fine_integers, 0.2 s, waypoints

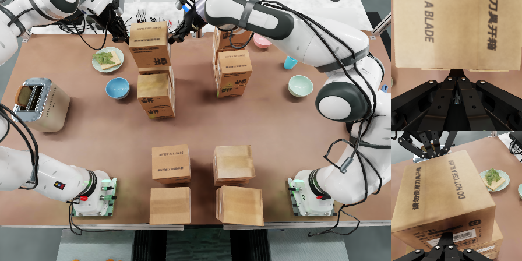R 538 126 404, -4 74 -68, 97 -13 -19, 0. L 536 295 401, 0 -39 -92, -100 -7 2, 1. Camera -96 15 1025, 36 1 -93, 0 -100 -1
53850,12590,40357,-18710,-15034,-6192,0,53571,29492,40111,20700,-19243,3930,52

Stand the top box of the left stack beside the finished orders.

49194,10474,42194,-18813,-15396,-5604,0,49179,25458,42278,20601,-19255,3832,2
